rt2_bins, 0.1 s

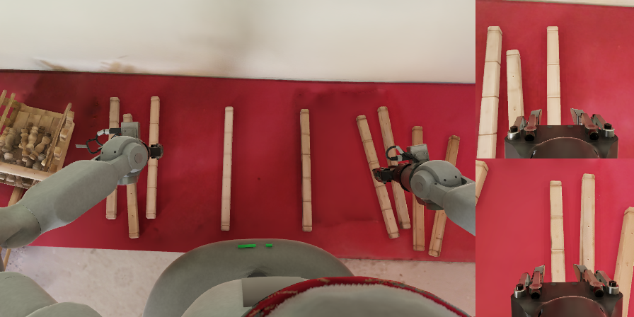R 426 -359 61, 34 7 -94, 21 -98 0, 45. L 472 305 63, 35 1 -94, 4 -100 1, 46. Camera 114 47 1247, 27 1 -96, 2 -100 0

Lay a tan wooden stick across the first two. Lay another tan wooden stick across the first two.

0 128 128 121 128 128 128 134 128 128 120 128 128 128 135
